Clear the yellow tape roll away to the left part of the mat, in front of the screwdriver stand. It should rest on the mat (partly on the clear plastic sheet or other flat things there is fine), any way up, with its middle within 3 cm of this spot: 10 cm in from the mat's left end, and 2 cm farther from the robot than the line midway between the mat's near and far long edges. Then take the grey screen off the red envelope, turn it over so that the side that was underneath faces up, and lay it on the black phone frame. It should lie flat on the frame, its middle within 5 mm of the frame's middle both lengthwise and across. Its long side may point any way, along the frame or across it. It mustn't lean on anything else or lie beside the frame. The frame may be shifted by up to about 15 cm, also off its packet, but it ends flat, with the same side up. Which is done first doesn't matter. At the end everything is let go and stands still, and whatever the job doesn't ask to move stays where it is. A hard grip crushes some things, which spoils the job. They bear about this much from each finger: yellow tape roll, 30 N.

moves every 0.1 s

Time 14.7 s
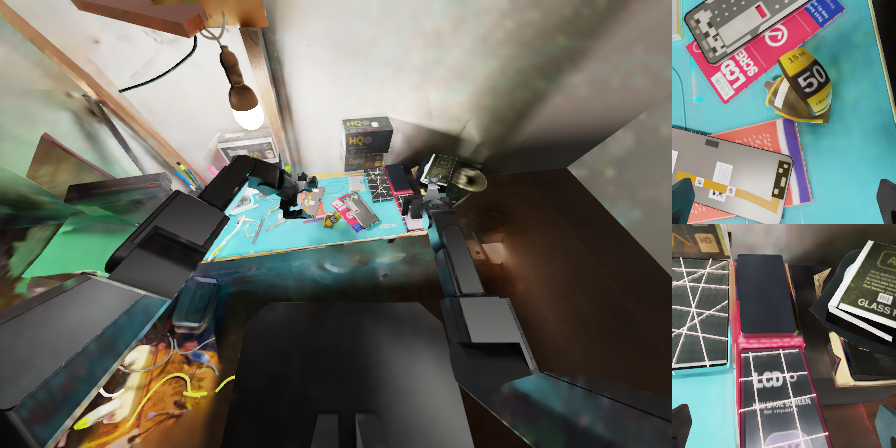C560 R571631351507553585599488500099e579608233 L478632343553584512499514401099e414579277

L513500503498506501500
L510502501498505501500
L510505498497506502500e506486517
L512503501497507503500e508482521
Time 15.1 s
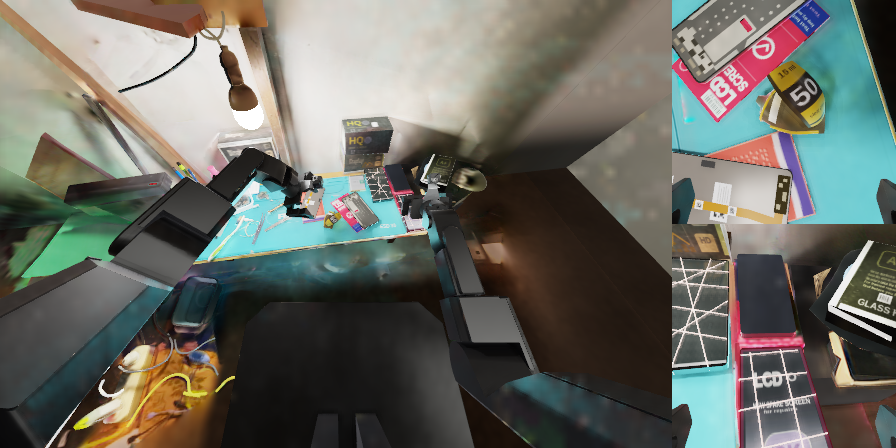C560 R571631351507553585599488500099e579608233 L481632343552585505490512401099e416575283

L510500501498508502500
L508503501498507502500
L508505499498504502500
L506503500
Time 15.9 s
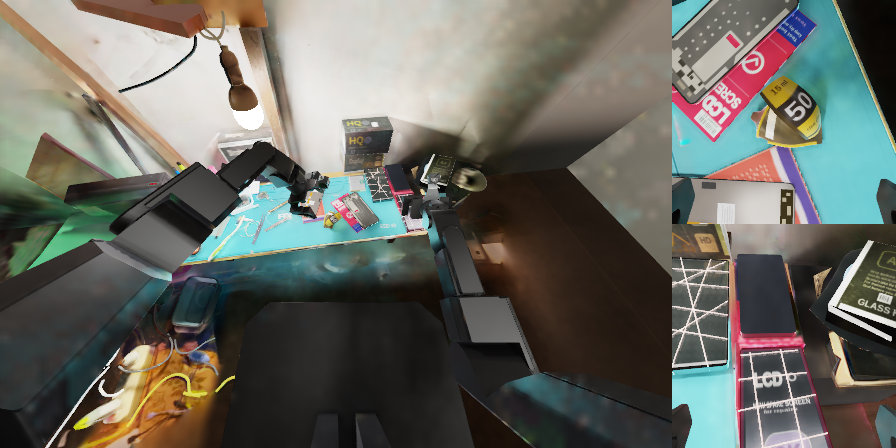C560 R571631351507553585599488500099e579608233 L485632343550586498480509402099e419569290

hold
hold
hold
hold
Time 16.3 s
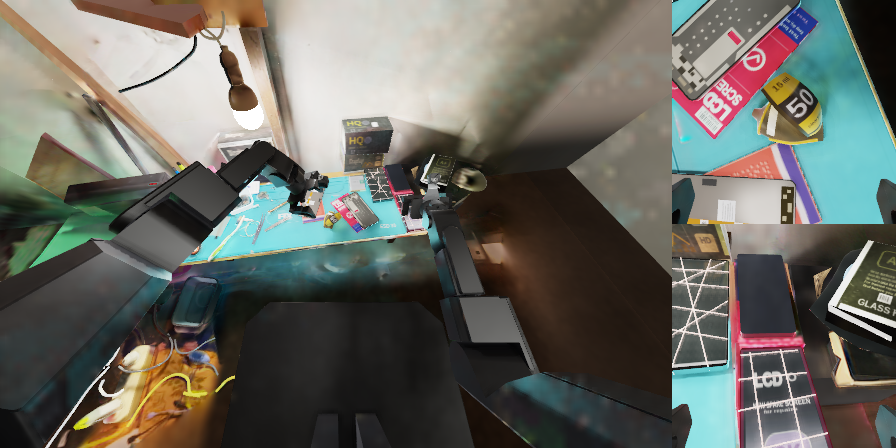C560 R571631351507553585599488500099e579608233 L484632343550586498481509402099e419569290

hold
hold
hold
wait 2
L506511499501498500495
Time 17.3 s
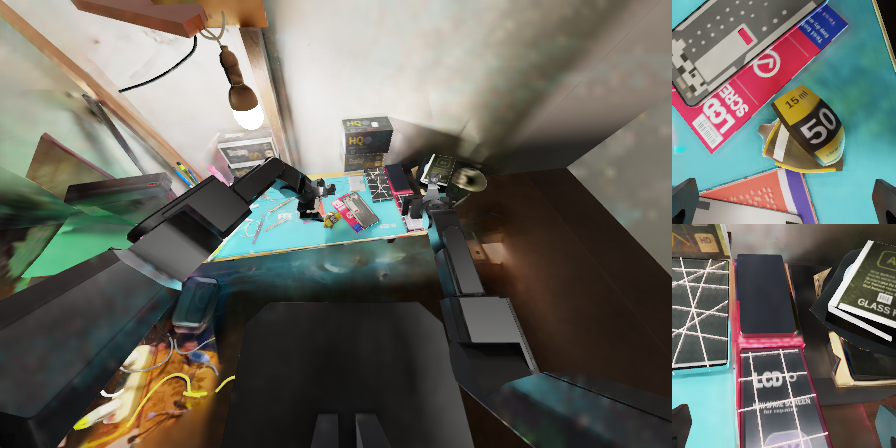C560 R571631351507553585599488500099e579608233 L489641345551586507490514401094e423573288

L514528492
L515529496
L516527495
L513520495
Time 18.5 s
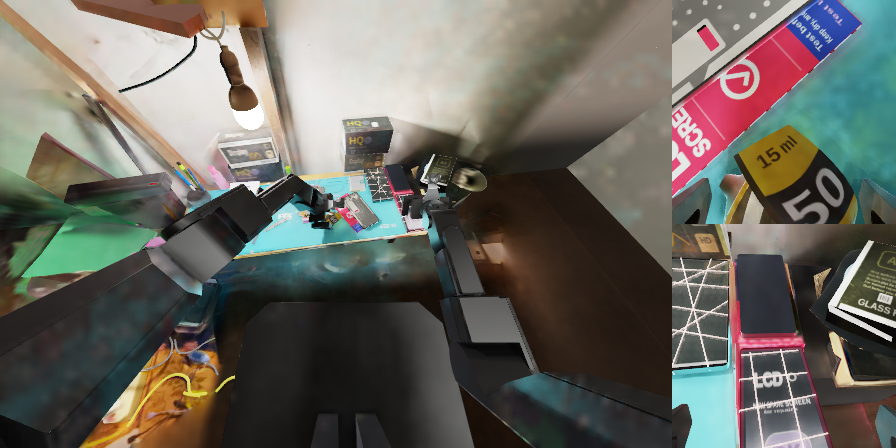C560 R571631351507553585599488500099e579608233 L497656343551586506491512401080e433577290

L502500500501501501492
L503499499500501499492
L503499499500500499492
L502500500500500500492
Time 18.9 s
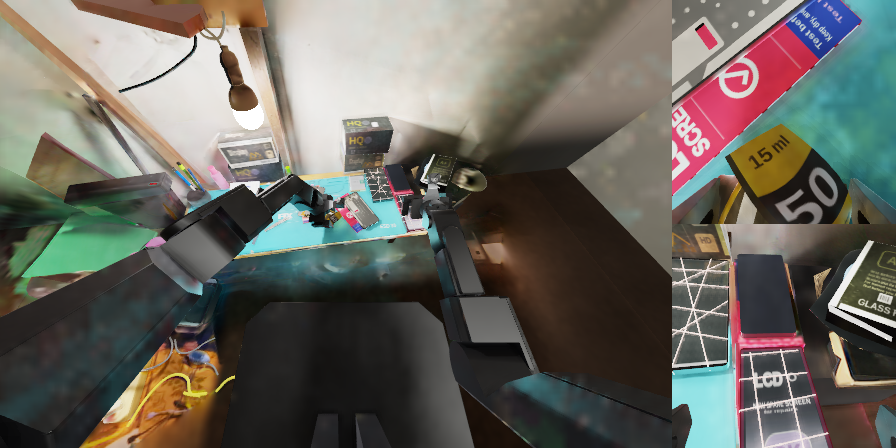C560 R571631351507553585599488500099e579608233 L497656343551586506491512401068e433577290

L502499499500500500492
L502500500500500500492
L501500500500500499495
L501500500500500500506
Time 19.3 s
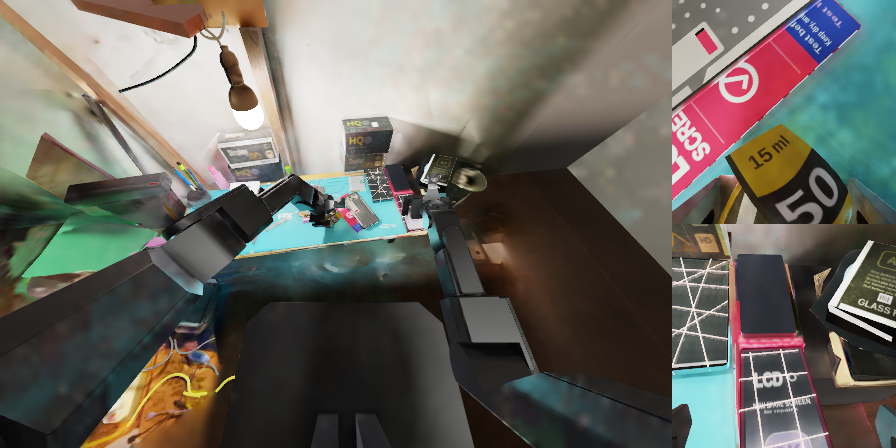C560 R571631351507553585599488500099e579608233 L497656343551586506491512401067e433577290

L500492500
L500483500
L501470501
L499464503
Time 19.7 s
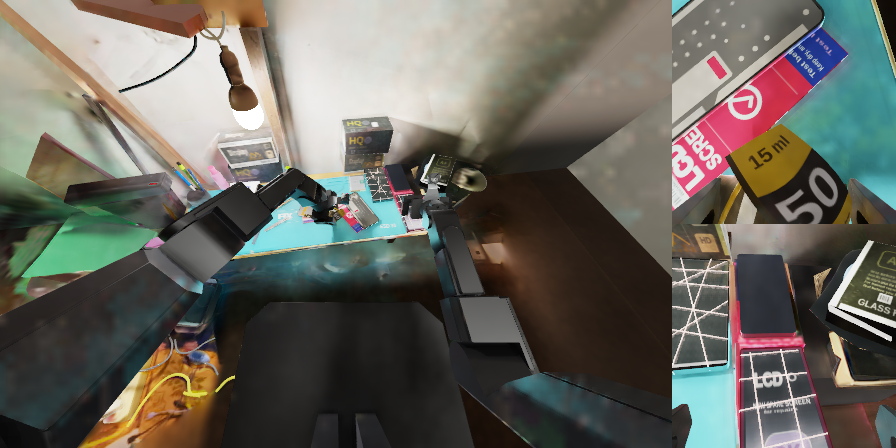C560 R571631351507553585599488500099e579608233 L500650342550587504489511401067e432577289

L494477503
L495492501
L496501498
L495502498
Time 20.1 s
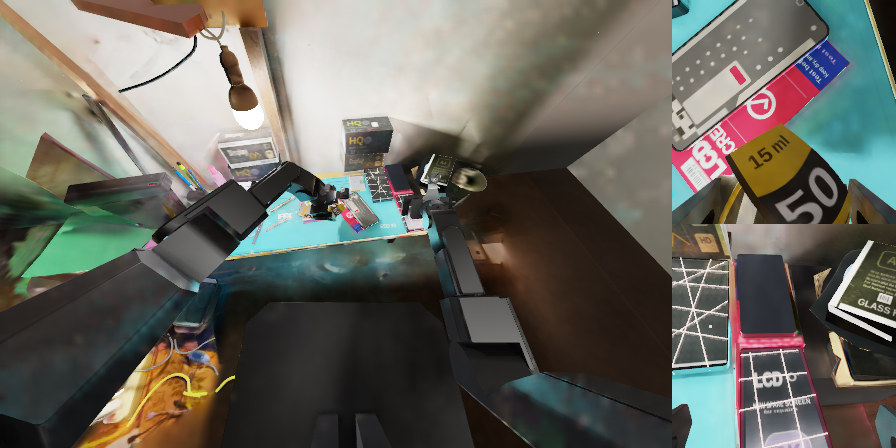C560 R571631351507553585599488500099e579608233 L499644343551586506489513401067e430576288

L495502498
L495502499
L497500500
hold
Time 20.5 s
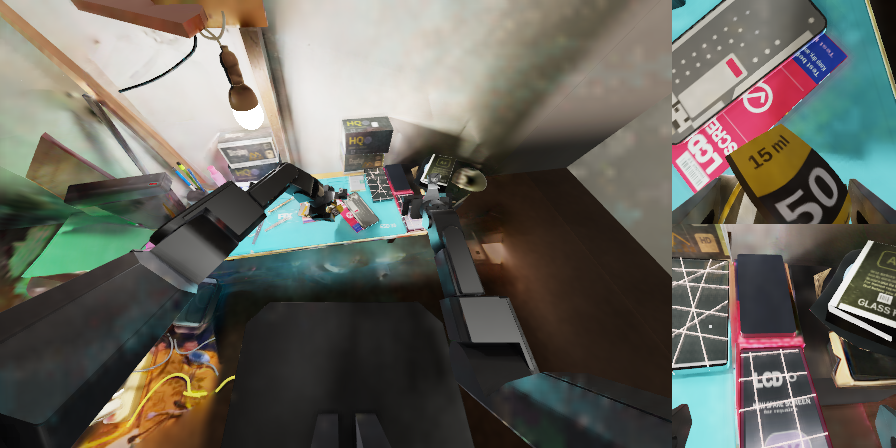C560 R571631351507553585599488500099e579608233 L498644343550586506490513401067e429577288

hold
hold
hold
L485497500500494500500
L472493500500488500500
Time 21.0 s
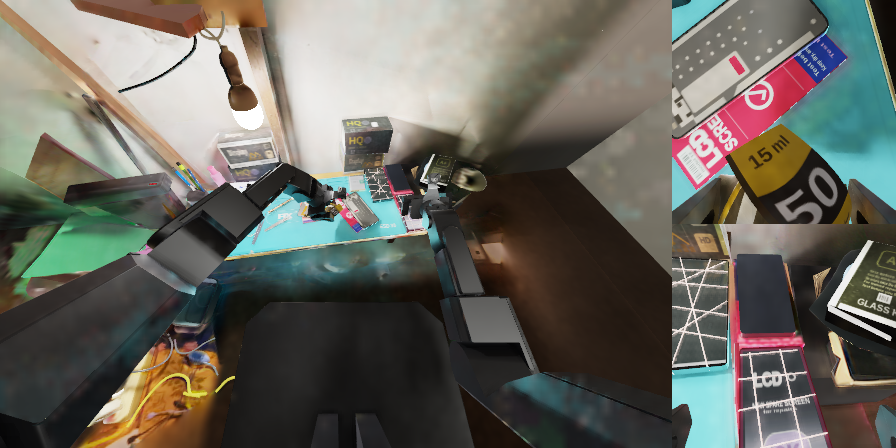C560 R571631351507553585599488500099e579608233 L497643343551586507493512401067e428578287

L462492500501485500500
L463490500501485500500
L474489500501489499500
L475489501502489499500
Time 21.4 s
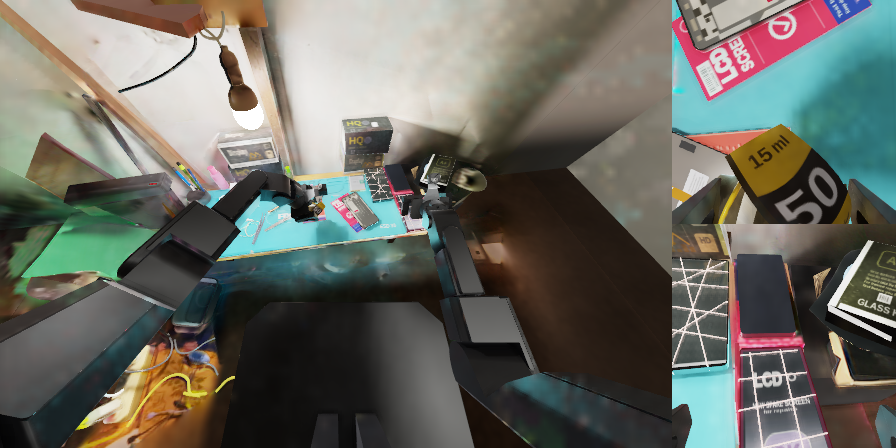C560 R571631351507553585599488500099e579608233 L481640342547586518516512402067e416582275

L470490501501487500500
L472493499501489500500
L470495500501488500500
L469494499501486499500
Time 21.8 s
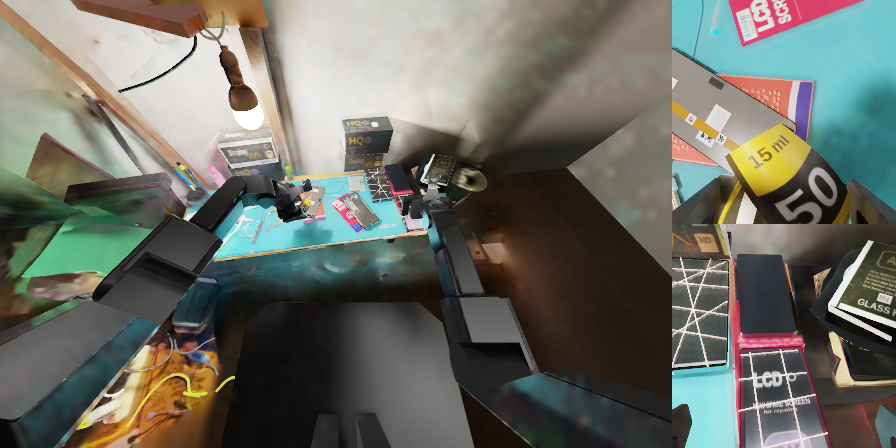C560 R571631351507553585599488500099e579608233 L469638342543586527534512407067e409584266

L472495499501489500500
L470497498500489500500
L470496501501486499500
L472498499501488500500
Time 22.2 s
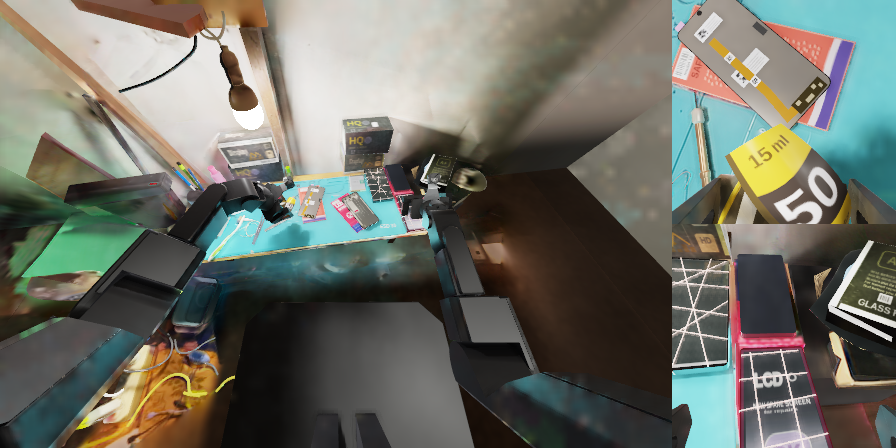C560 R571631351507553585599488500099e579608233 L456637342538586535551513415067e404585258

L471500497500488500500
L469498500500487500500
L472499499500489500500
L469500499500488501500
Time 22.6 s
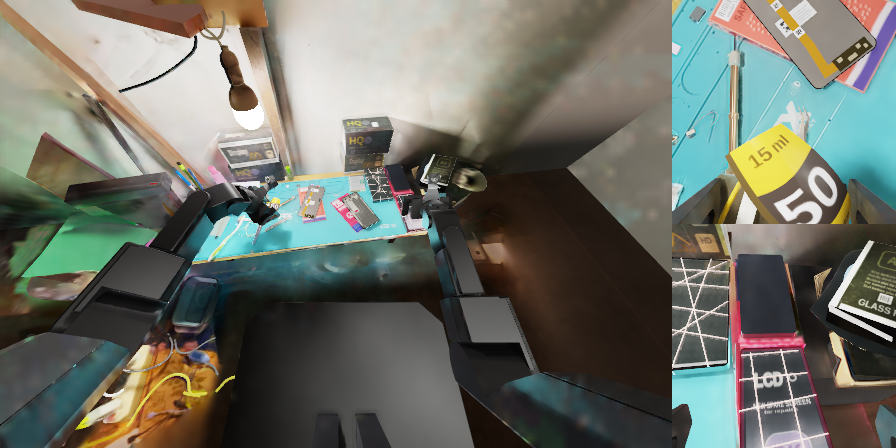C560 R571631351507553585599488500099e579608233 L444637342531586541565512425067e400585252

L468500499500486500500
L472500499500489500500
L470500499500488500500
L468499500500486500500
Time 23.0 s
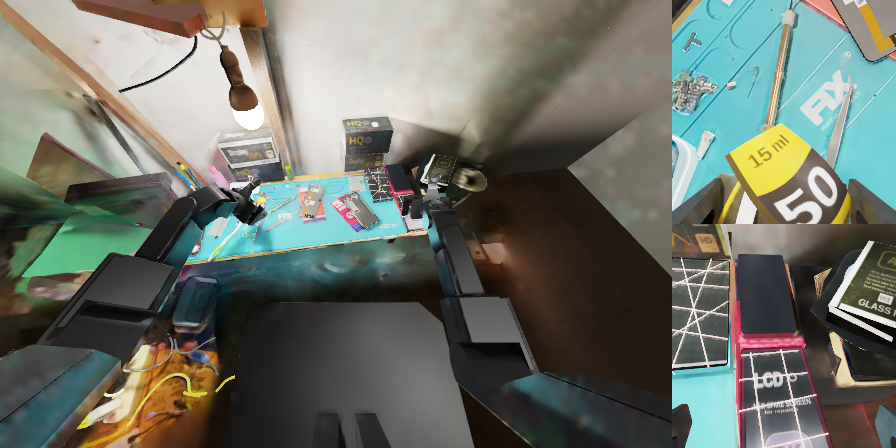C560 R571631351507553585599488500099e579608233 L431637342523586546578512439067e398585246

L471500498500488500500
L470500499500488500500
L468500499500486500500
L471501499500488500500e500503490
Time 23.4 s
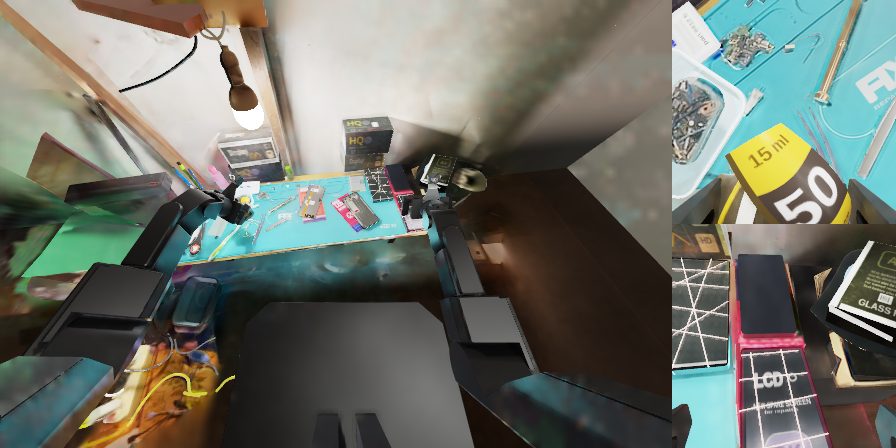C560 R571631351507553585599488500099e579608233 L420636341515586550587512453067e396585242

L470502498500488500500
L466504499500485500500
L473506497499488500500
L470509496498488500500
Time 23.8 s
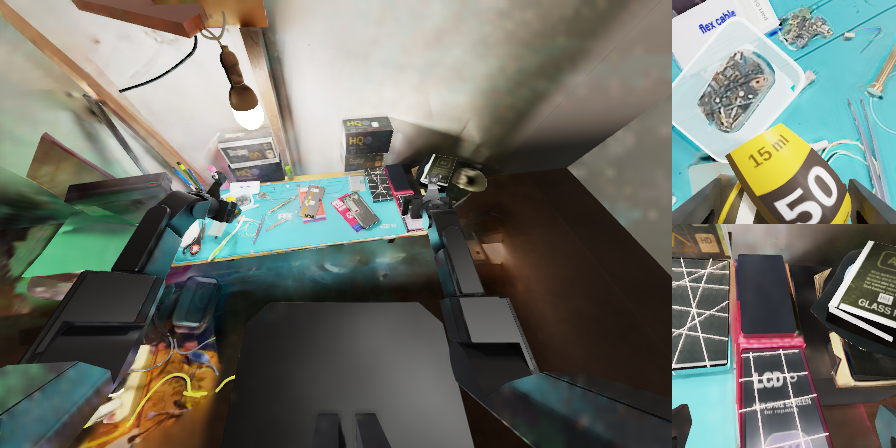C560 R571631351507553585599488500099e579608233 L408635341506585553595512470067e396586239

L464510497498485500500
L466510496498487500500
L467512495498487500500
L465512495498486500500
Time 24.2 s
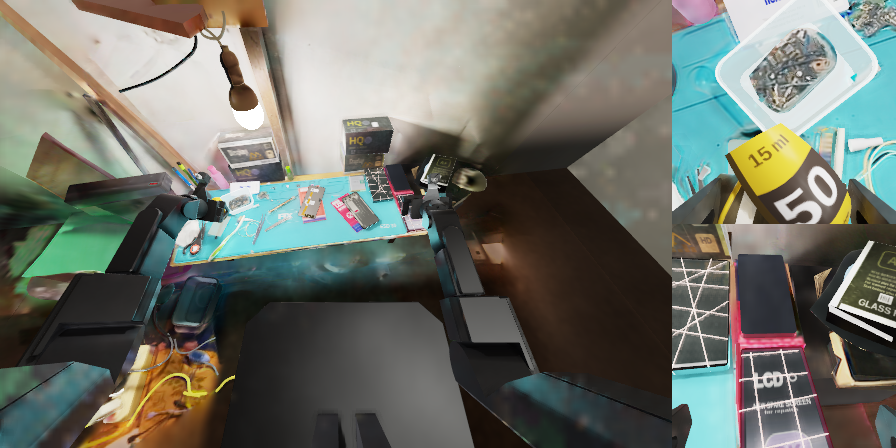C560 R571631351507553585599488500099e579608233 L396637341497585553599511488067e396586238

L467512496498487500500
L479510497498492501500
L483508498498494501500
L483507499499493500500
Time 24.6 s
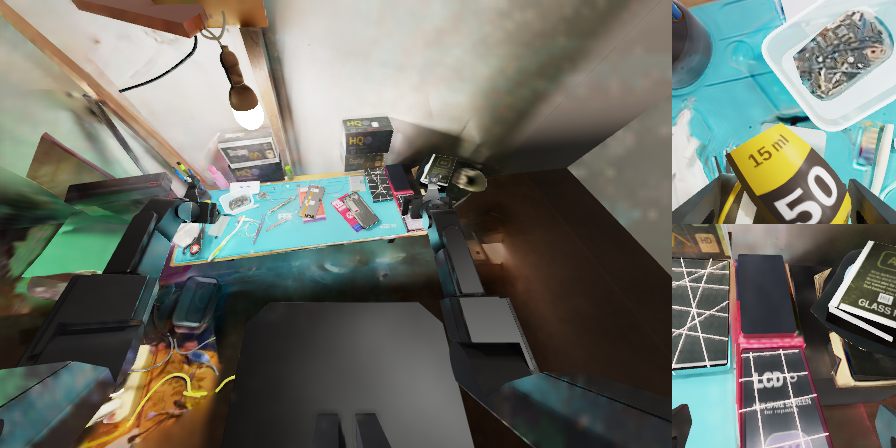C560 R571631351507553585599488500099e579608233 L389639339492585551599512497067e396586237

L482507499499493500500
L486505501499494500500
L488504502499495500500
L490503503500496500500
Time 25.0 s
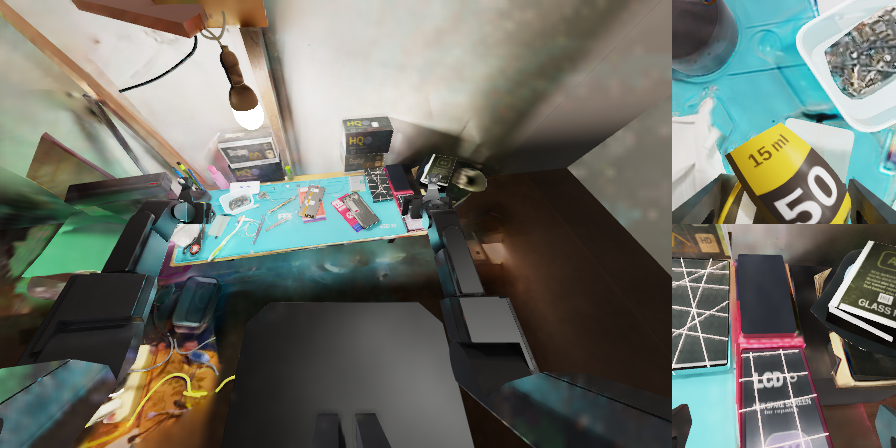C560 R571631351507553585599488500099e579608233 L383641339488586550599511505067e396586238

L490504502500496500500
L490504501499496501500
L490504501499496501500
L494503502500497500500
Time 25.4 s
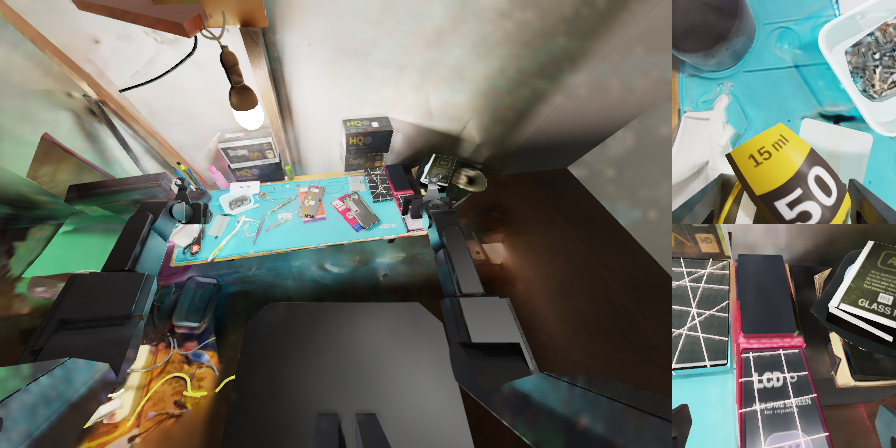C560 R571631351507553585599488500099e579608233 L381641339485586549599512508067e396586238

L497503502
L499502502
L499502502
L499502502
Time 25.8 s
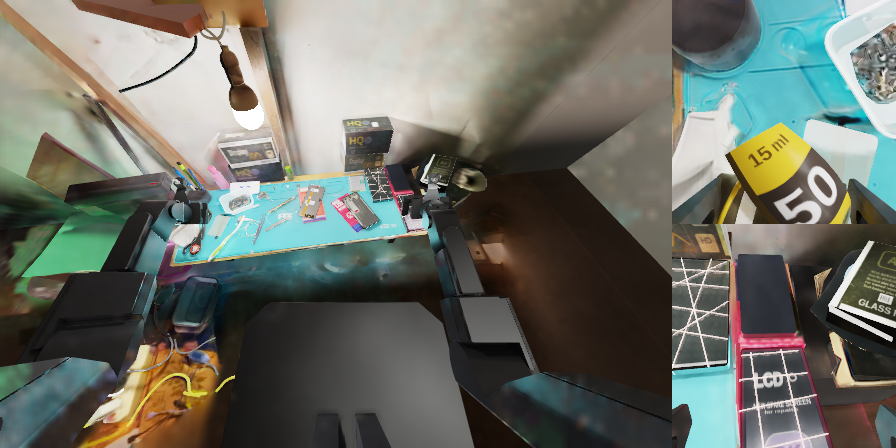C560 R571631351507553585599488500099e579608233 L379641339485586549599512510067e396586238

L499502501
hold
hold
hold
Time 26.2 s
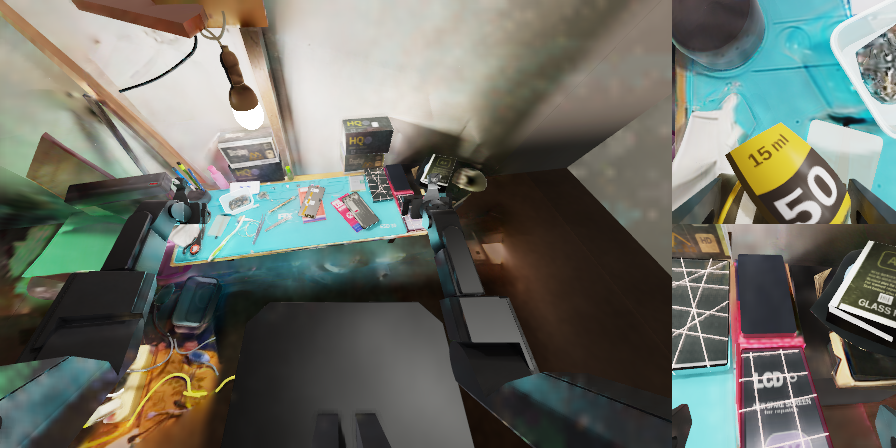C560 R571631351507553585599488500099e579608233 L379642339484586549599512510066e396586239

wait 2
L500509509
L499517516
L503517512
L507521506497501499500
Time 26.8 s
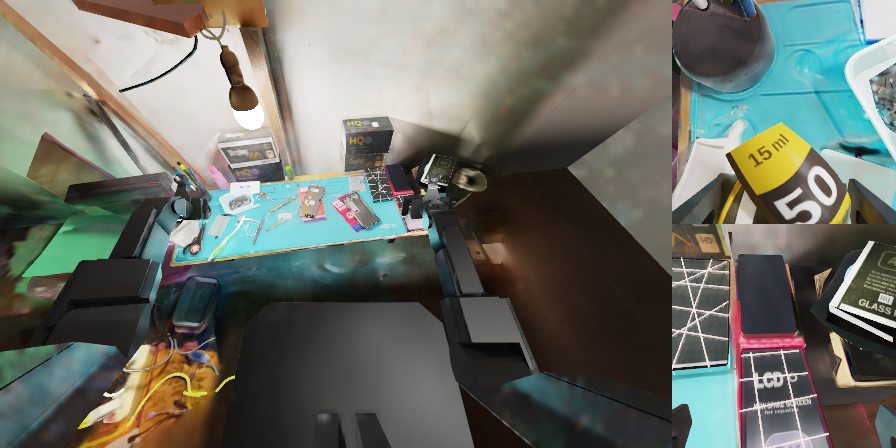C560 R571631351507553585599488500099e579608233 L376644344483584551598513512066e397585245

L505521506
L505520508
L505515506
L505515502
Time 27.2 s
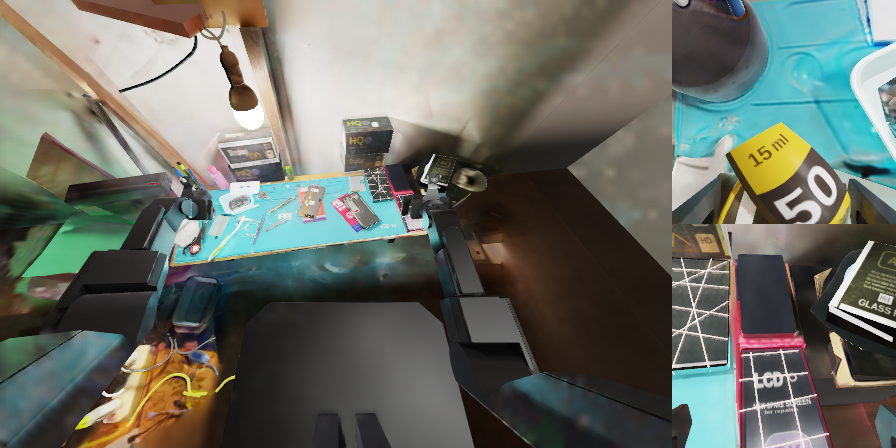C560 R571631351507553585599488500099e579608233 L376649347483585550598513512066e398584250

L505514501
L506513501
L507512500
L507513500
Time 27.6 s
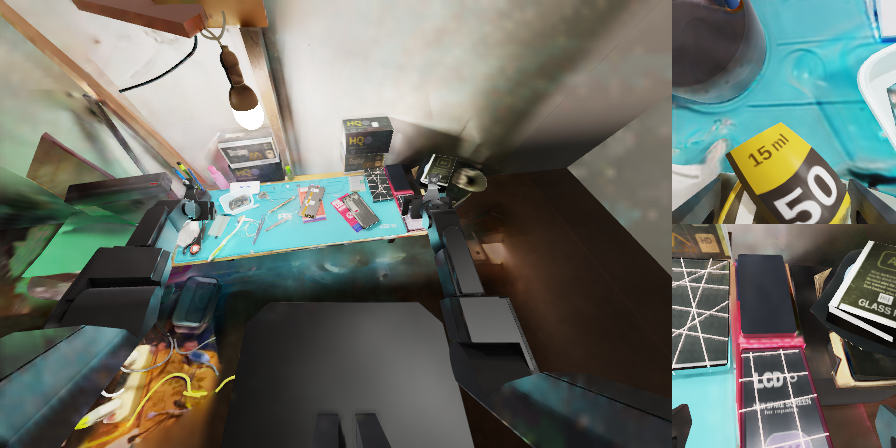C560 R571631351507553585599488500099e579608233 L376652348483585550598513512066e399584252

L507513499
L507510499
L507506499498501499514
L506504500499501499506
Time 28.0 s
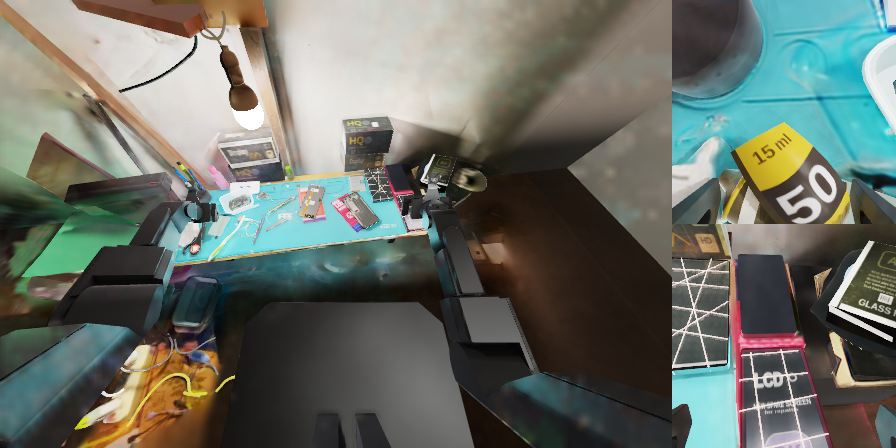C560 R571631351507553585599488500099e579608233 L376654348483585549598512512072e399584253

L506503501
L506504500
L506504500
L506503500
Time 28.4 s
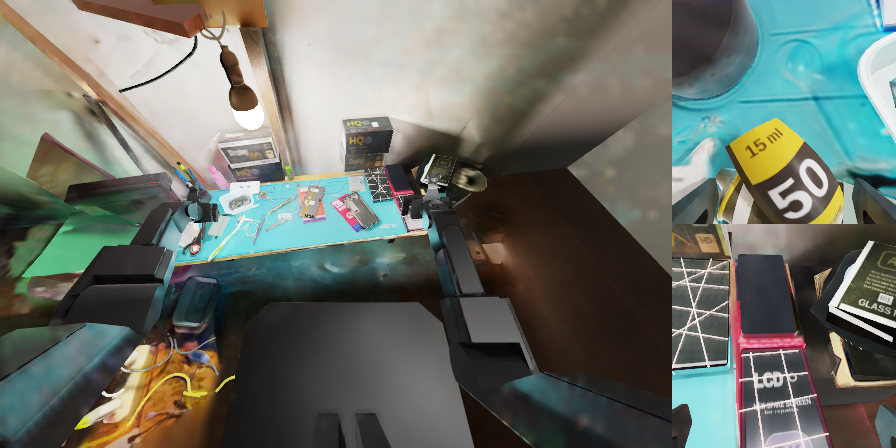C560 R571631351507553585599488500099e579608233 L377655348484586549599512512073e400584253

L504502500
L502501500500501500519
L502501500500500500519
L500500500500500500512
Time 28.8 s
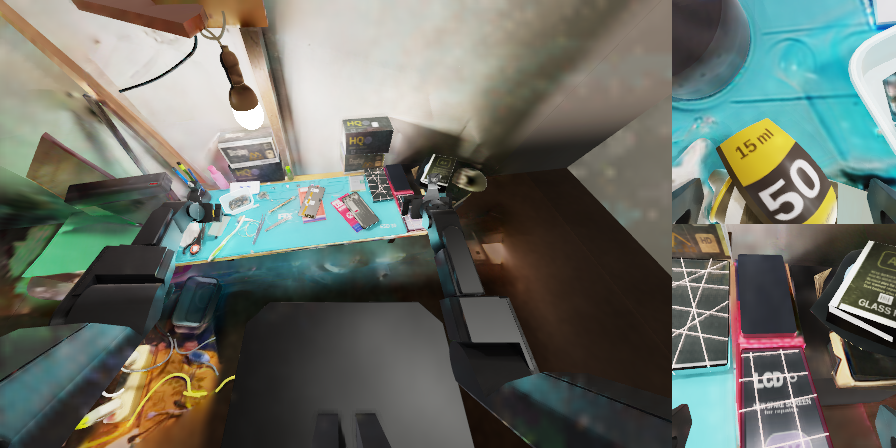C560 R571631351507553585599488500099e579608233 L377655348484586549599512511089e400584254

hold
hold
hold
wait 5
L498486492
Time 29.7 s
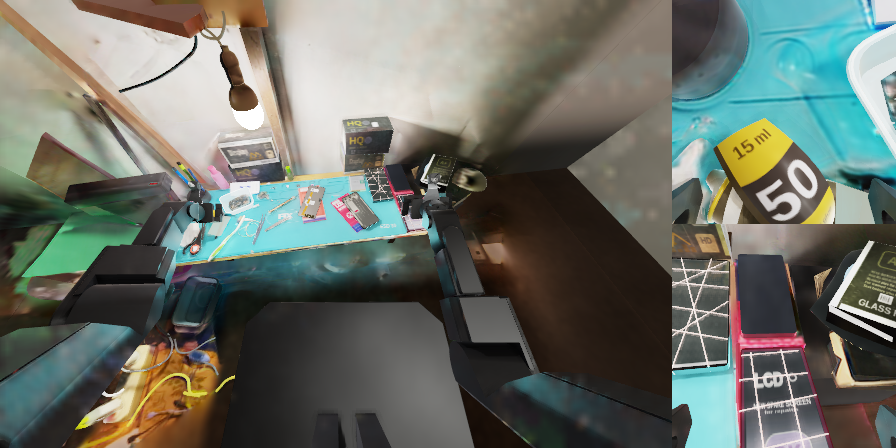C560 R571631351507553585599488500099e579608233 L378655348484586549599512511090e400584254

L497471484
L497453479503501502500
L493439478504500503500
L512451491505503502500
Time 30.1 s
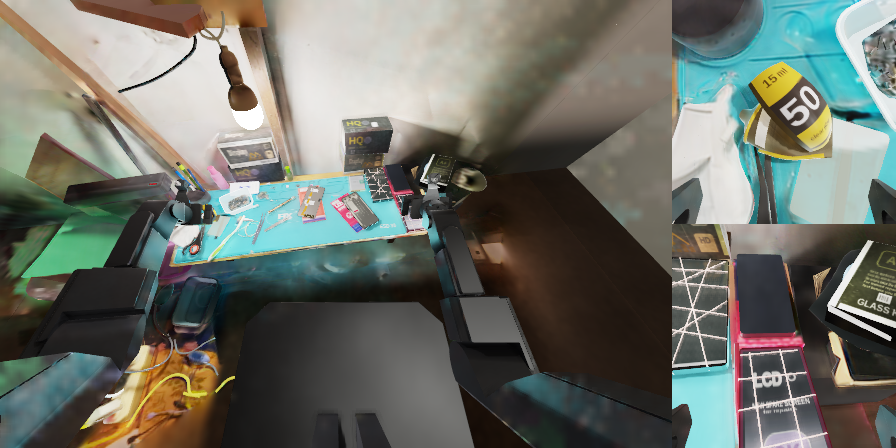C560 R571631351507553585599488500099e579608233 L378644338485588545599511512090e396586240

L529469504505505500500
L539485505503506498500
L544496505502505498500
L543501505501505498500
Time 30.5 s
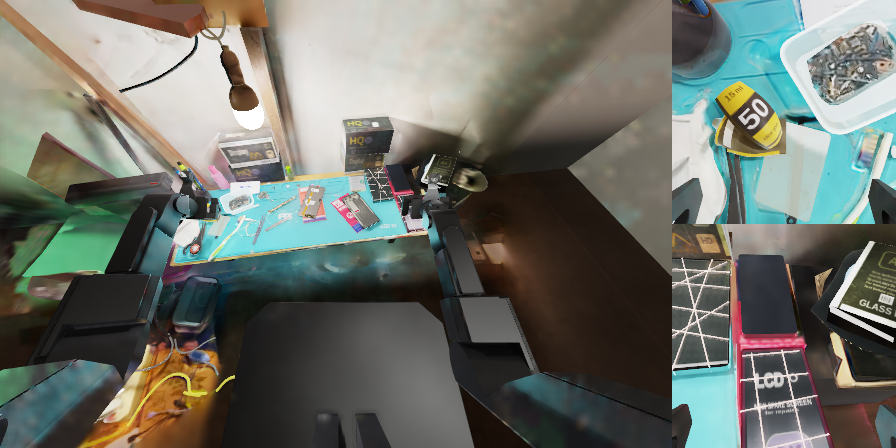C560 R571631351507553585599488500099e579608233 L390636340488586549599510506090e398588238

L544502507500506499500
L530500505501503499500
L531499506501503499500
L534498507501504499500
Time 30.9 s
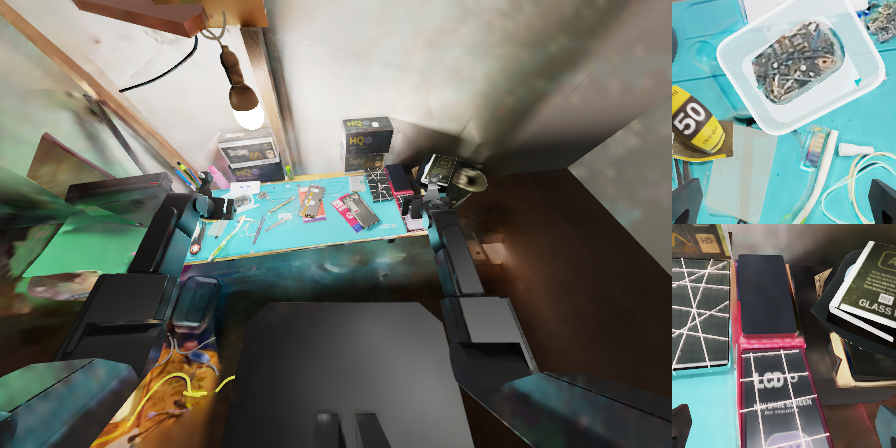C560 R571631351507553585599488500099e579608233 L402638341491587548600509502090e402591239

L543498510502505498500
L532496509502504499500
L530496509502504499500
L532496509501504500500
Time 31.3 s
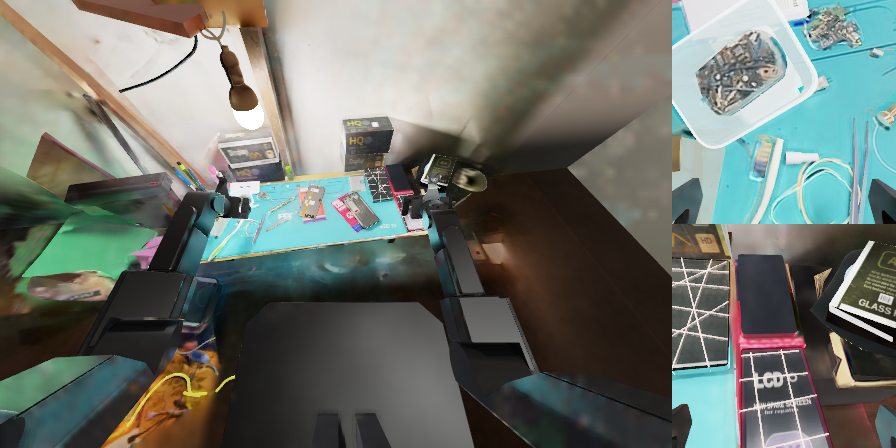C560 R571631351507553585599488500099e579608233 L412638343494587549600508498090e406594241

L543497511501505499500
L533496509502504498500
L530496508502503499500
L532496508502503499500
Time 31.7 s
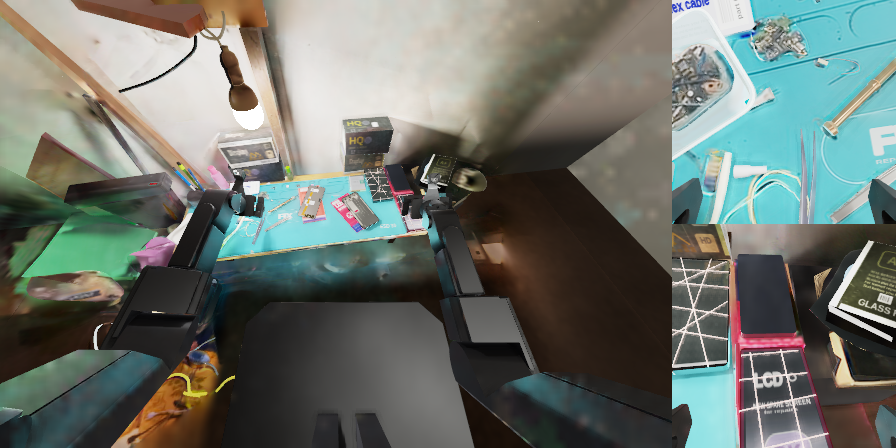C560 R571631351507553585599488500099e579608233 L425639345498587549600506493090e412596245

L544496510502505498500
L533496508501504498500
L529496508501503499500
L531496509502503499500
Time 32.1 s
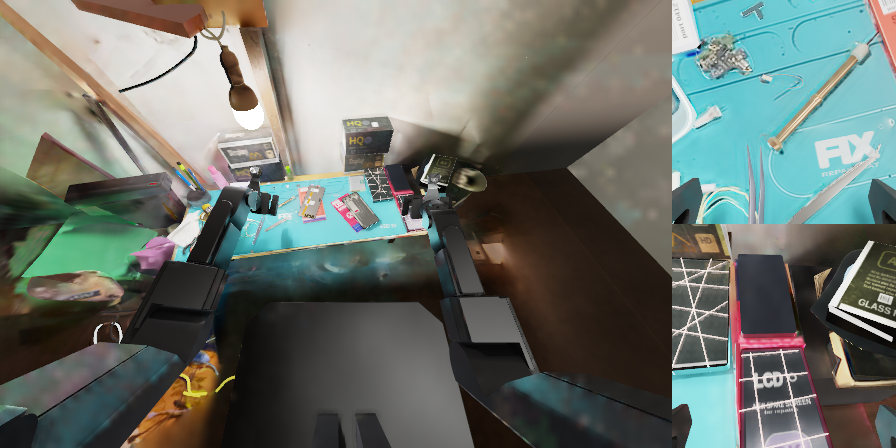C560 R571631351507553585599488500099e579608233 L438639348502587549599505488090e417598248

L543499509501504498500
L531500506500503499500
L528500507501503499500
L529502507500503500500
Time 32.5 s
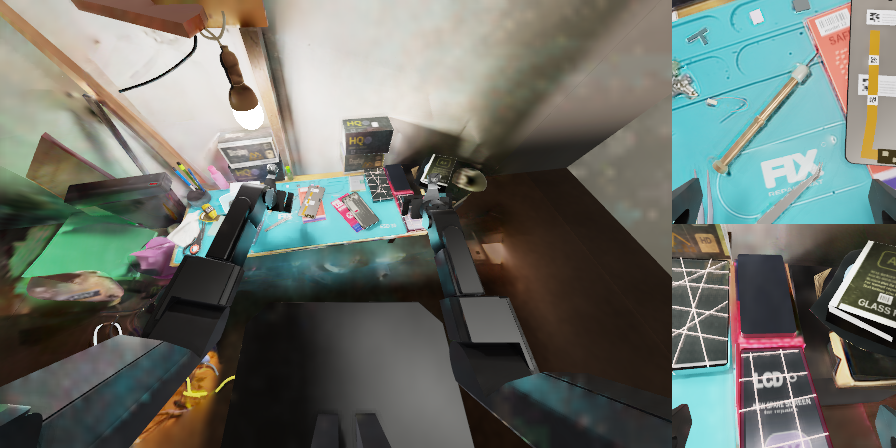C560 R571631351507553585599488500099e579608233 L450639350505586550599503484090e423600252

L540504507499504499500
L531502506500503499500
L526505507500502499500
L526509509499502499500
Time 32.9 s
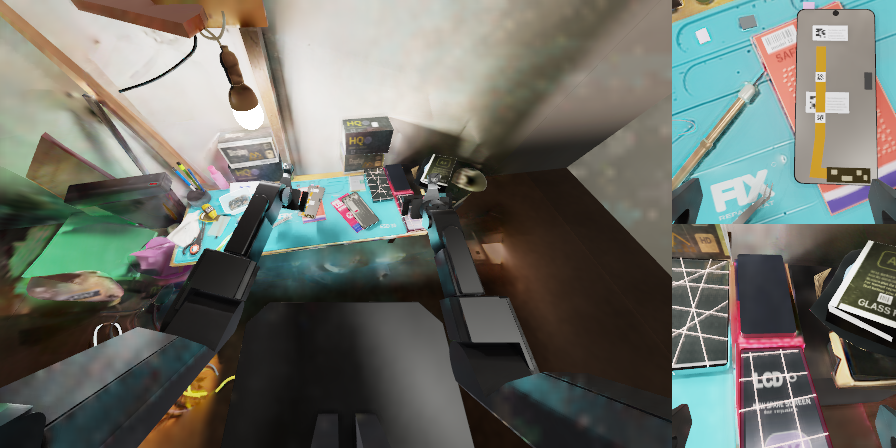C560 R571631351507553585599488500099e579608233 L462640353509586550598502479090e430600256

L535510509499504499500
L527507507500503499500
L513513507
L503517509
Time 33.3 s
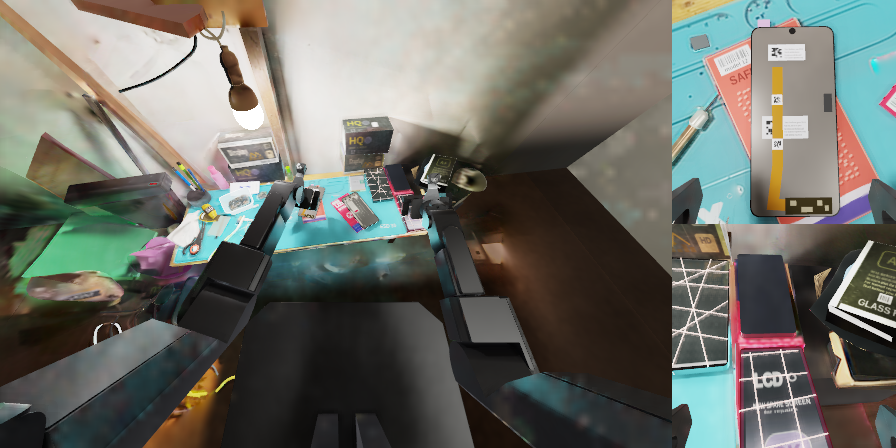C560 R571631351507553585599488500099e579608233 L470642356512586550597500476090e435600259

L503518508
L505515506
L505513505
L504510504
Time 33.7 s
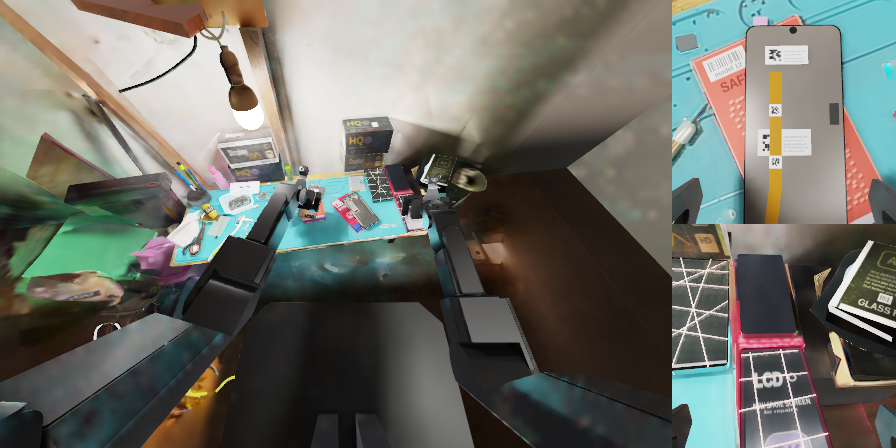C560 R571631351507553585599488500099e579608233 L471648359512586549597500477090e437599263

L503509504
L504507504
L504507504
L504507504
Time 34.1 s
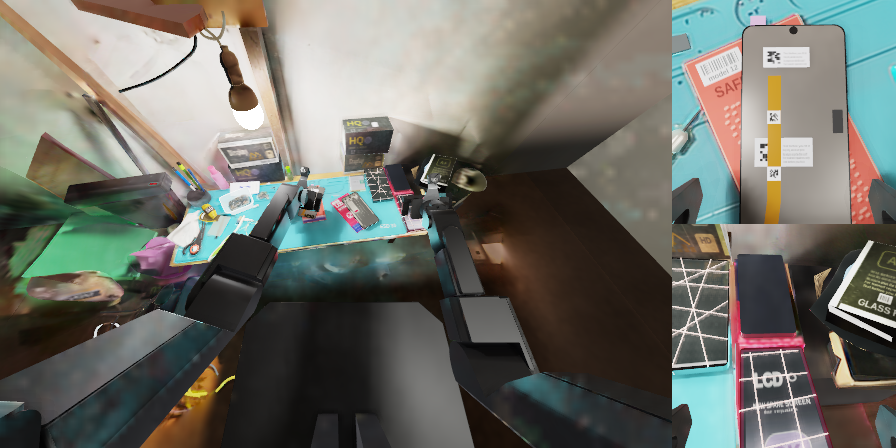C560 R571631351507553585599488500099e579608233 L472651361512586549597500477090e438598264

L503506503
L502503501
L503501501
L503500501
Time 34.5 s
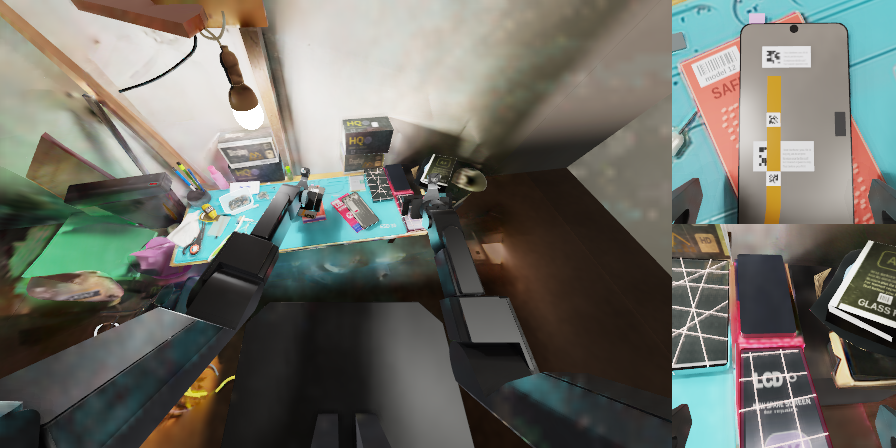C560 R571631351507553585599488500099e579608233 L472652361512586549597500477090e438598265

L503500501
L503500501
L502500501
hold
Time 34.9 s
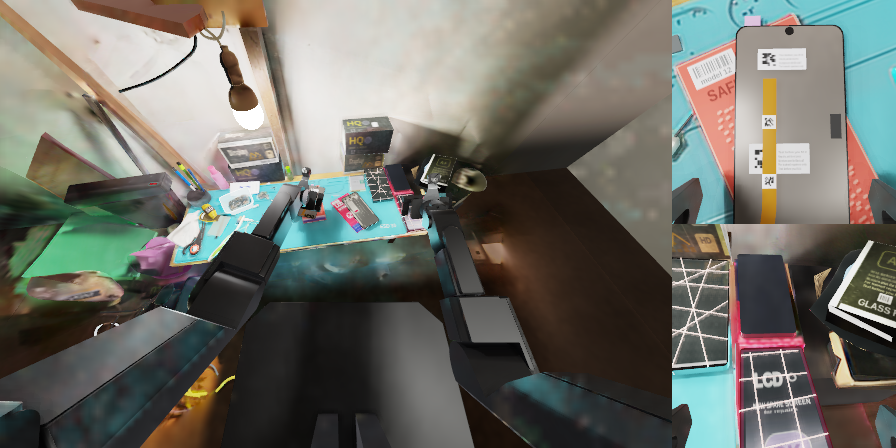C560 R571631351507553585599488500099e579608233 L472652361512586549597500477090e439598266

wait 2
L501502501500500500496
L503505503
L503504502
L503505501
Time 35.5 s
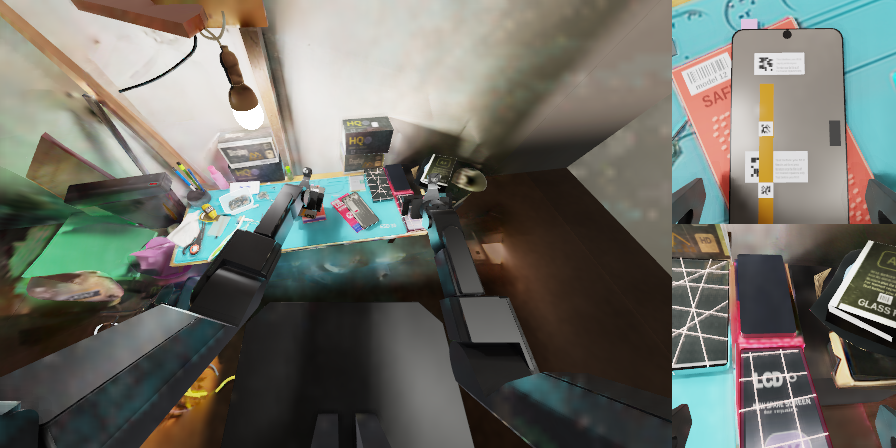C560 R571631351507553585599488500099e579608233 L473653362512586549597500477087e439598267

L502506501499499500500
L501505500
L502504500
L500505501
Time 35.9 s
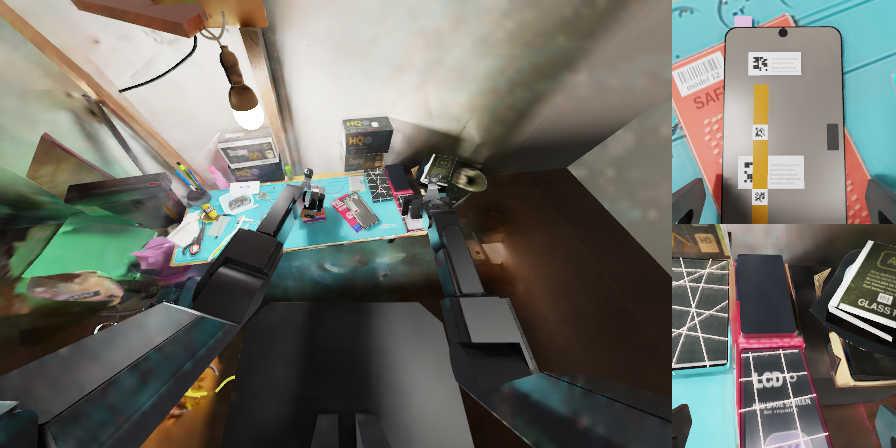C560 R571631351507553585599488500099e579608233 L474655362511586549597500477087e440597268

L500506500
L500505499
L500504499
L500504499
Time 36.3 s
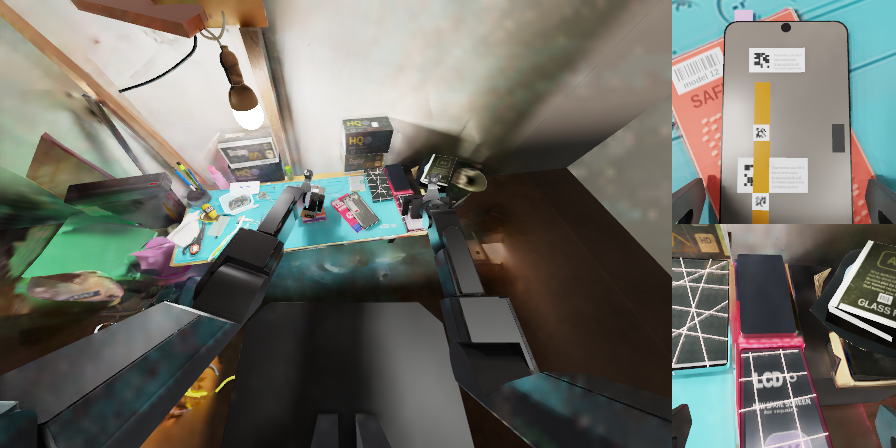C560 R571631351507553585599488500099e579608233 L474656362511587549597500478087e441597268

L500504500
L501504500
L501504500
L501504499
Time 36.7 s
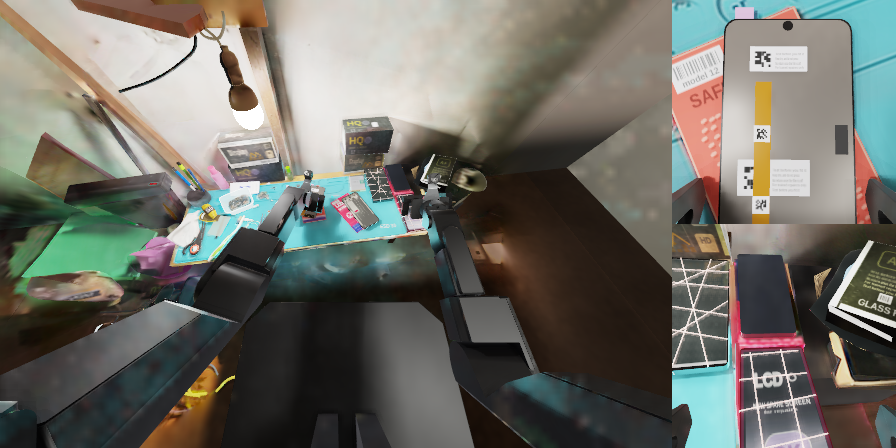C560 R571631351507553585599488500099e579608233 L474657363511586549598500478087e441597268

L500500500
hold
hold
hold
L500500500501500500494
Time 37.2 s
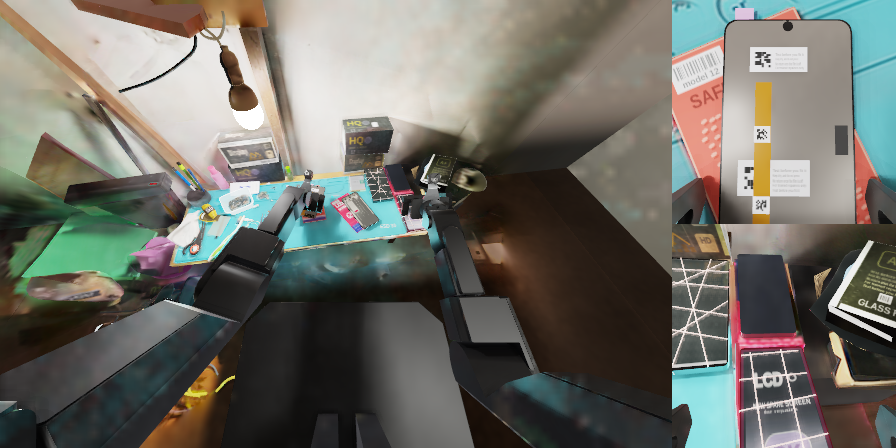C560 R571631351507553585599488500099e579608233 L474657363511586549597500478086e441597269

L500501500501500500494
L500501499500500500488
L500501499500500500488
L500501499500500500488
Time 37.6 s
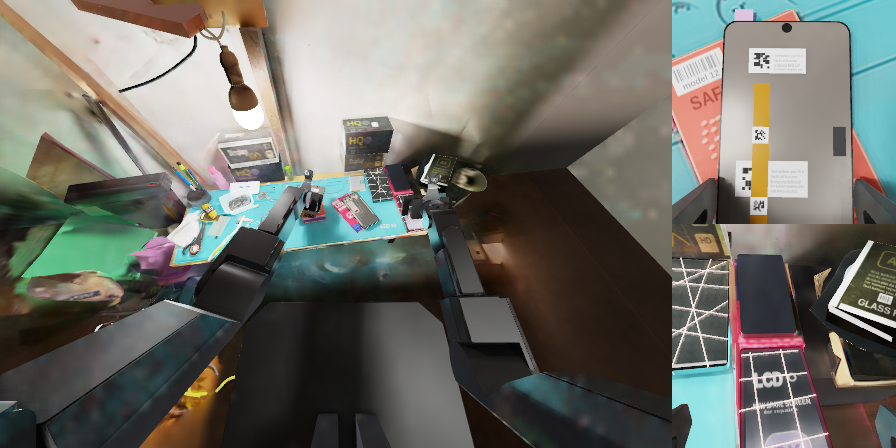C560 R571631351507553585599488500099e579608233 L474657363511586549597500478073e441597269

L500501499500500500488
L500501500500500500494
L500500500500500500494
L500501499500500500494
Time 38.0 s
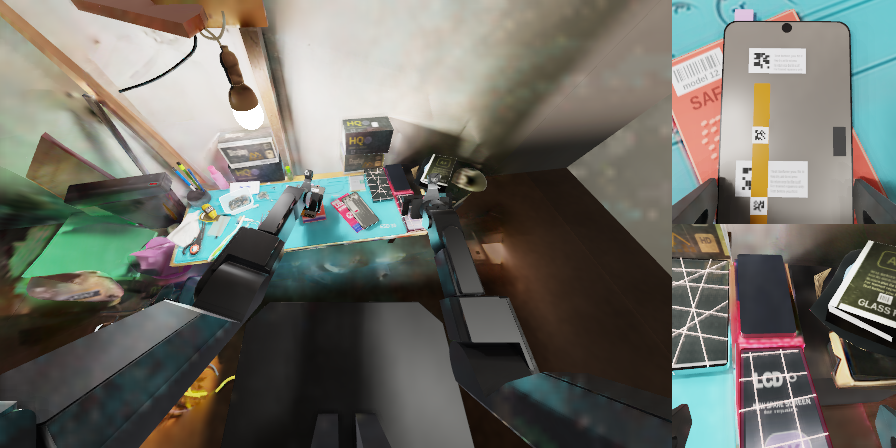C560 R571631351507553585599488500099e579608233 L474657363511586549597500478073e441597269

L500501499500500500504
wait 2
R492499500498498507500 L501491500500500499500
R484499500495496514500 L501482500500500498500
R485495501496496516500 L504474500501498491500
R484489505497496517500 L506469499501496484500
